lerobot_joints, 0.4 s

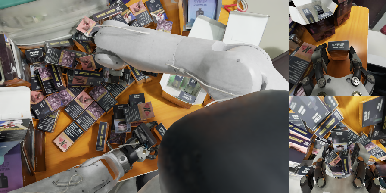R joints 13 -109 -49 -46 -146 8 -59, 451 80 97, 2 0 -100, -90 43 -2, 72. L joints 39 -37 20 -111 52 12 17, 227 6 75, 32 -88 -35, -94 -34 0, 56. Camera 165 76 1022, 20 -5 -98, -26 -97 0
{"right_j1.pos": 12.8, "right_j2.pos": -109.3, "right_j3.pos": -48.6, "right_j4.pos": -46.4, "right_j5.pos": -146.3, "right_j6.pos": 8.2, "right_j7.pos": -59.1, "right_grip.pos": 59, "left_j1.pos": 39.4, "left_j2.pos": -37.3, "left_j3.pos": 19.8, "left_j4.pos": -111.5, "left_j5.pos": 51.6, "left_j6.pos": 12.0, "left_j7.pos": 16.6, "left_grip.pos": 47}

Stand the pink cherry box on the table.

{"right_j1.pos": 6.3, "right_j2.pos": -110.8, "right_j3.pos": -48.6, "right_j4.pos": -40.0, "right_j5.pos": -150.1, "right_j6.pos": 11.4, "right_j7.pos": -59.6, "right_grip.pos": 60, "left_j1.pos": 39.5, "left_j2.pos": -37.3, "left_j3.pos": 19.8, "left_j4.pos": -111.5, "left_j5.pos": 51.6, "left_j6.pos": 11.9, "left_j7.pos": 16.5, "left_grip.pos": 42}
